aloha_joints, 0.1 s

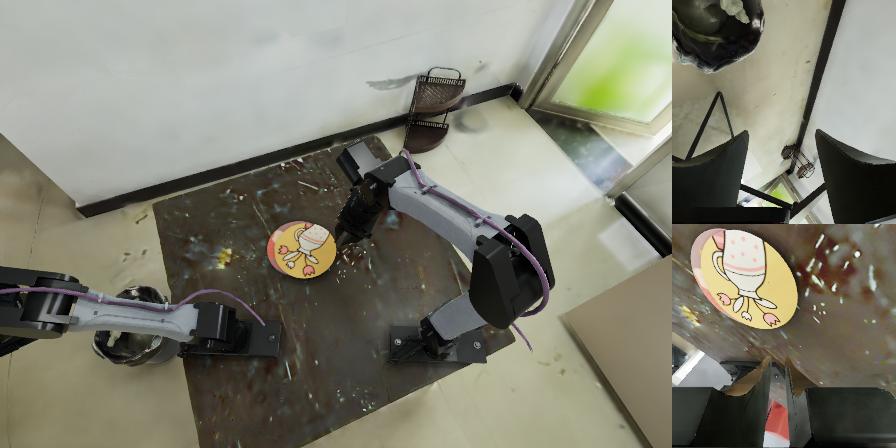R joints 37 83 64 -54 -8 62, 201 -8 129, 15 29 -95, -38 -86 -33, 13. L joints 96 144 107 -38 31 -29, 57 727 -31, 50 27 -82, 71 42 57, 65. Camera -189 -5 838, 52 1 -86, 3 -100 0
[1.668, 2.505, 1.865, -0.669, 0.548, -0.505, 0.75, 0.652, 1.452, 1.121, -0.941, -0.142, 1.090, 0.15]

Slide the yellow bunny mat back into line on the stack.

[1.668, 2.505, 1.865, -0.669, 0.548, -0.505, 0.75, 0.649, 1.479, 1.006, -0.833, -0.143, 1.088, 0.00]
